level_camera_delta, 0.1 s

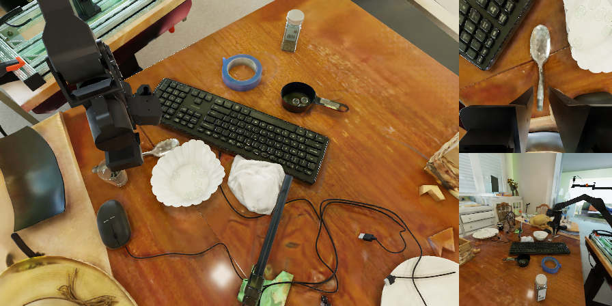R -219 548 302, -2 100 0, 27 0 -96, 21. Camera 621, -1 89 45, 100 1 0

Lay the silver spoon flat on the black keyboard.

R501513499499499502499
